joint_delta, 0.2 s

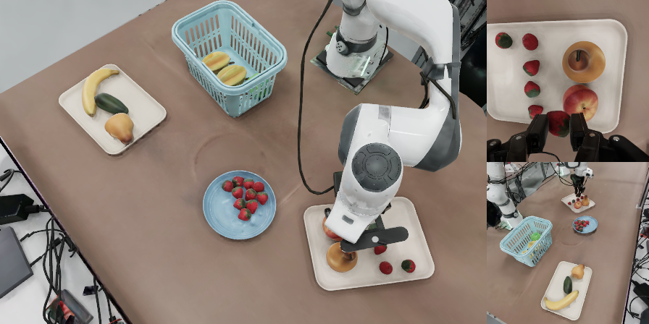R joints 26 23 11 -106 4 120 -23, 463 380 136, -20 5 -98, 83 -53 -19, 24. Camera 839 410 966, -31 -34 -89, -74 67 0

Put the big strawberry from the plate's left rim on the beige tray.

R547478495444503579665476
